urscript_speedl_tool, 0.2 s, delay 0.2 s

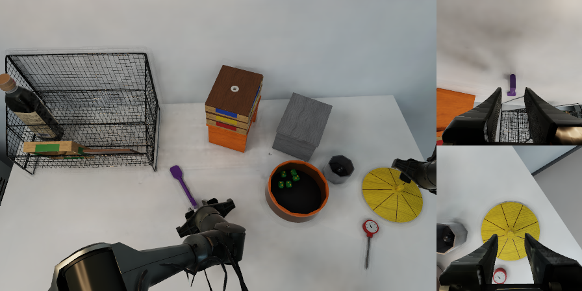R 476 680 301, 17 93 32, 89 0 -46, 40. L -50 745 247, -32 77 56, -87 0 -49, 32. Camera 792, 0 87 50, 100 0 0

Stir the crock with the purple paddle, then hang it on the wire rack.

speedl(in_tool([0.000, 0.000, 0.000, 0.00, 0.00, 0.00]), a=5) # right
rq_move(153) # right
speedl(in_tool([0.016, 0.000, 0.066, 0.00, 0.00, 0.00]), a=5) # left
rq_move(178) # left
